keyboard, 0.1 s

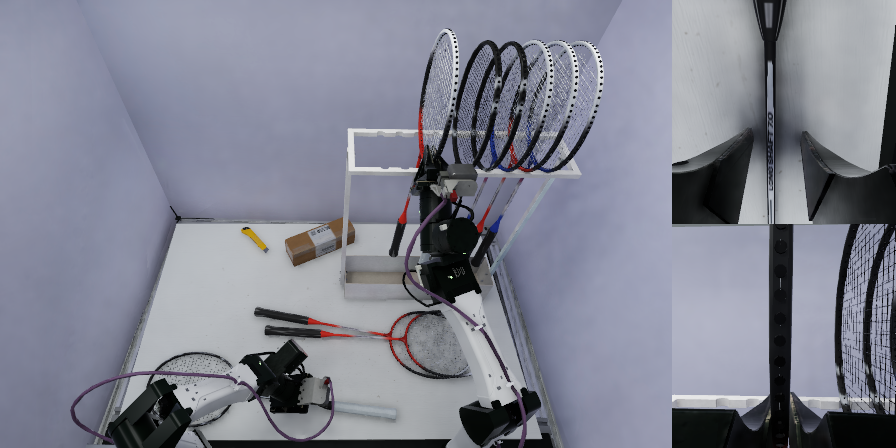R 189 499 579, 0 -57 82, 100 1 1, 6. L -91 1112 279, 47 88 -5, -11 0 -99, 39. Camera 1129, 1 78 62, 100 -2 0

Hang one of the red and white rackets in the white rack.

R> f1 x6 L> f1 x11
